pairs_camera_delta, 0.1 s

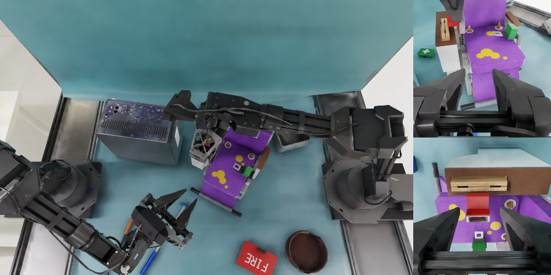R 13 20 699, 0 40 92, 48 -80 35, 50. L -48 159 664, 64 -57 51, 75 60 -27, 34. Camera 860, 0 -42 -91

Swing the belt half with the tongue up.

R: position x=+5 y=-6 z=-25 rotation rx=+3.2 ry=-6.4 rz=+2.7 grip=+1 | L: position x=+0 y=+0 z=+0 rotation rx=-0.1 ry=+0.0 rz=+0.0 grip=+1
